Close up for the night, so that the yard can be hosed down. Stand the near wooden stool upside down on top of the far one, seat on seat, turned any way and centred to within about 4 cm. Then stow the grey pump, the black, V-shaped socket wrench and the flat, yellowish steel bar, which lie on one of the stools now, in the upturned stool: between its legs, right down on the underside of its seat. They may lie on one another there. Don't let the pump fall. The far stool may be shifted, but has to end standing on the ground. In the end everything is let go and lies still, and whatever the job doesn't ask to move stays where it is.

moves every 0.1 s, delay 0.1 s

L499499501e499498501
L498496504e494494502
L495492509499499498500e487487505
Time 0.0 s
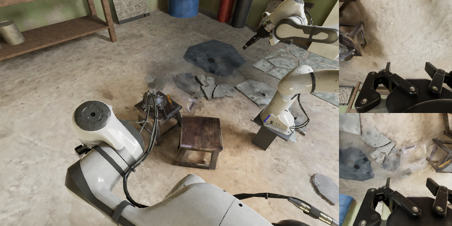C548 R628647525467588535429501430089e721601407 L436645338467588535430502429089e552600242

L491486517498499497500e478478509
L487480526497499496500e467468515
L484475537496498495500e456460522
L481474546494497494500e447454530
L478474556493497493500e440451539
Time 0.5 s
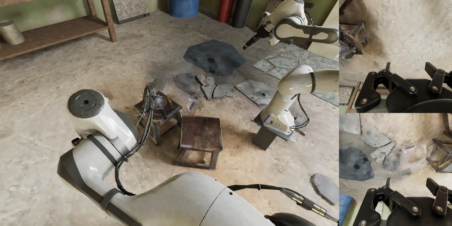C548 R628647525467588535429501430089e721601407 L433641344469588535430503429089e545594245

L476476565491497493500e434451550
L475479576490497493500e429453561
L476483586489496494500e427458571
L479489596489496495500e428465582
L484497605489496496500e430474592
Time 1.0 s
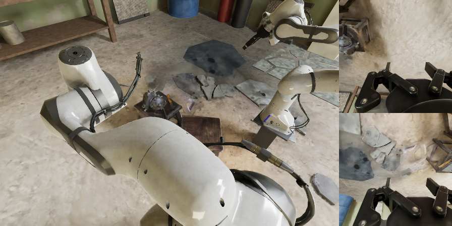C548 R628647525467588535429501430089e721601407 L428634367474593527431502427089e525580260

L490505612489496496500e434484600
L497514617489496497500e440495607
L505522620489496498500e447507612
L513531621489497499500e455518614
L523539620489497500500e463530614
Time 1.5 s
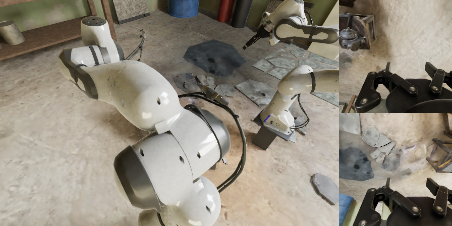C548 R628647525467588535429501430089e721601407 L429640407478596516432497426089e505575292

L530547616490497501500e473540611
L537553610491497502500e483550607
L543557601492497503500e493557601
L546559591492497504500e500562592
L548559580493497504500e506566582
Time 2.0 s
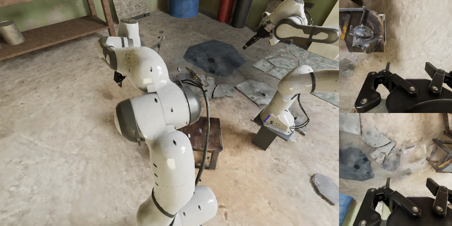C548 R628647525467588535429501430089e721601407 L444659443479598506432490427089e497586325

L549558570494497505500e510567573
L548555560496497505500e513566562
L544551550497497505500e514563552
L539544541497497504500e513558542
L532535532498497504500e512551534
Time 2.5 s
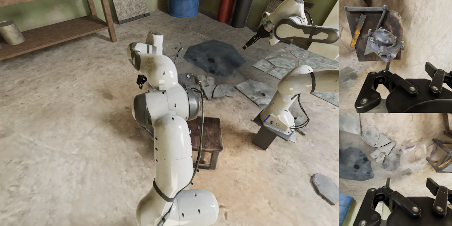C548 R628647525467588535429501430089e721601407 L467686467476597498433482428089e501607350

L523525525499497503500e509542525
L514514518500498503500e506530517
L505503512500498502500e503520511
L500496508501498502500
L498492506501498502500
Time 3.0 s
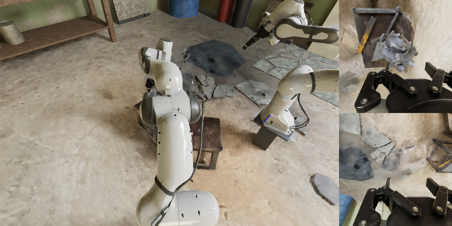C548 R628647525467588535429501430089e721601407 L476697474475597495434479428089e504619357

L498492504
L498493503
L498495502
L498496502
L499498502
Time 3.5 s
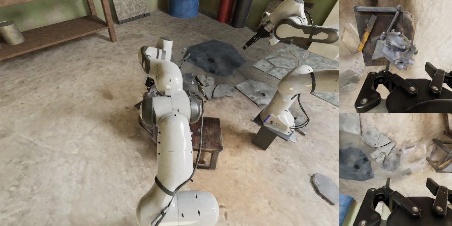C548 R628647525467588535429501430089e721601407 L475696474474597496434480427089e504620358

hold
hold
hold
hold
hold
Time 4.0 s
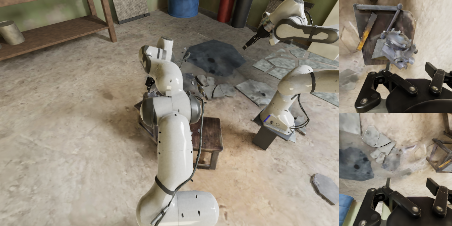C548 R628647525467588535429501430089e721601407 L475695475473596496435479427089e504621358

hold
L497506501
L494512502
L491520503500499500500
L489526504
L490528505
L490528505
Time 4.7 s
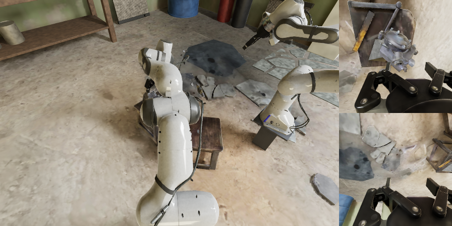C548 R628647525467588535429501430089e721601407 L473700474472596494436477427089e504623359

L491524505
L492520504
L494516503
L496512503
L497510502
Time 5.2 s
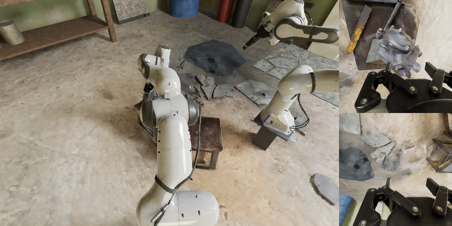C548 R628647525467588535429501430089e721601407 L471708475472596494436477426089e503626361

L497508502
L497507501
L497507501
L497506501
L497506501
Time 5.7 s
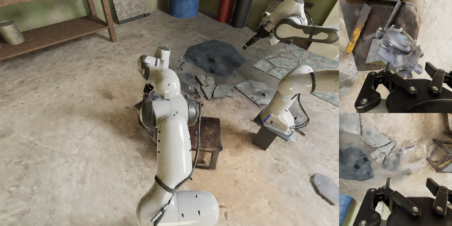C548 R628647525467588535429501430089e721601407 L470710475472596494436477426089e503627361

L497506500
L497505500
L498505500
L498504500
L498504500
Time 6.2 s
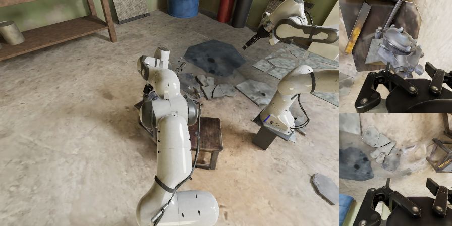C548 R628647525467588535429501430089e721601407 L470711475472596494436477426089e503628361

L499503499
L500501498501500498460
L502499498500500499460
L503497498500500499460
L504496498500500499460
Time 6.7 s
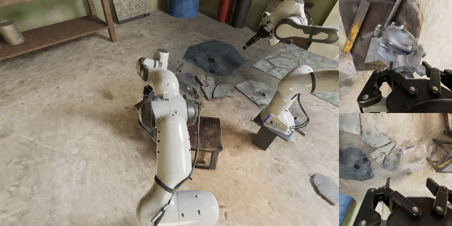C548 R628647525467588535429501430089e721601407 L469713476472596496436478426074e502628361

L503496497499500499460
L503496497499500499460
L503496497499500499460
L503496497
L503496497
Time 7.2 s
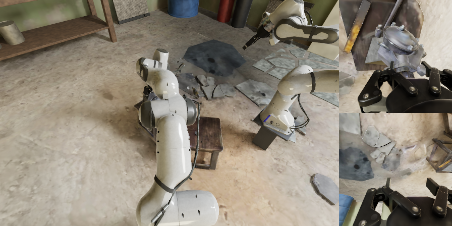C548 R628647525467588535429501430089e721601407 L469713476473596496436479426073e502627361

L503496498
L502496498
L502488498
L502481498
L501470499
L498460502
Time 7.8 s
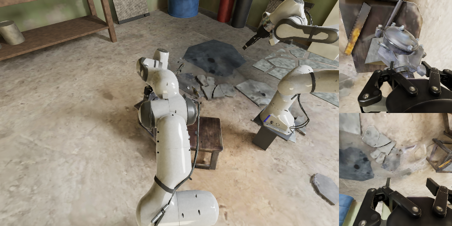C548 R628647525467588535429501430089e721601407 L470713474474596494436478426073e502627361

L495454506
L492449510504501501490
L490454512505501502490
L490462513505501502490
L490469513505501502490
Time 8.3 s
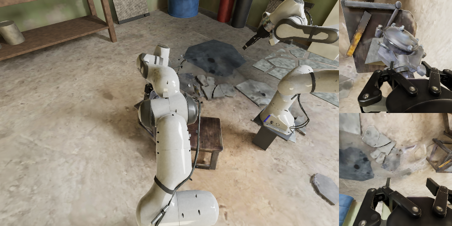C548 R628647525467588535429501430089e721601407 L472706472475596491437477426073e502624360

L491474513504502502490
L491476513504502502490
L491476513504502502490
L491477513504502502490
L491481511503501501490
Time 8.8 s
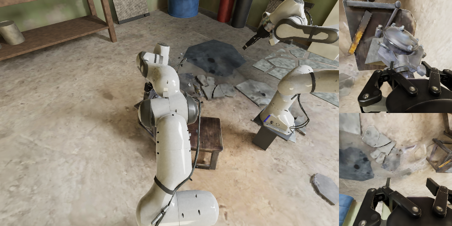C548 R628647525467588535429501430089e721601407 L471703473474596493436478426073e502623359

L493488507
L497497503
L500504502
L503507501
L502507502
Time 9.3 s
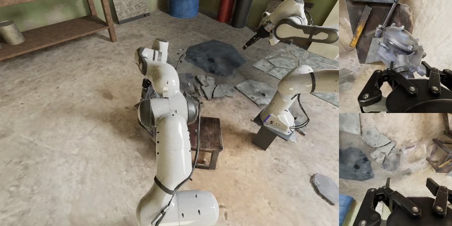C548 R628647525467588535429501430089e721601407 L469698475473596495436479426073e502623359

L501506502
L501503503
L500500503
L500498503
L500498502
